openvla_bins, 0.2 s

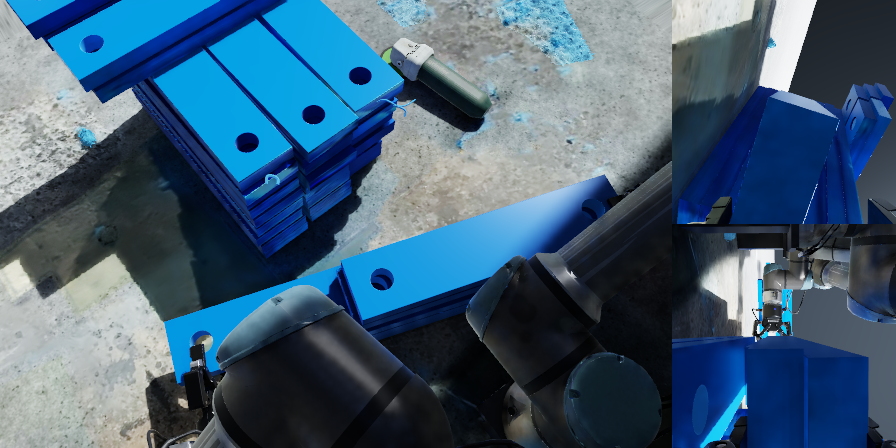R 491 -20 1018, -95 28 -16, 3 -43 -90, 69. L -217 216 957, -21 -88 42, -29 -35 -89, 88. Camera 1100, 0 -42 -91

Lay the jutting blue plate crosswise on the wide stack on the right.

130 127 128 128 128 128 81 128 128 128 128 128 128 255
